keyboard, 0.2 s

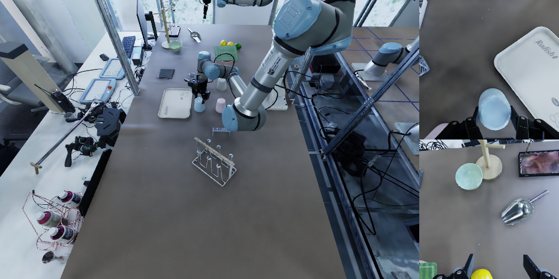R -48 759 1894, -15 99 -6, 6 7 100, 88. L -76 931 1000, -14 97 -19, -80 1 60, 61. Camera 1004, -1 81 58, 100 1 0

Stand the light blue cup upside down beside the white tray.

L> z26
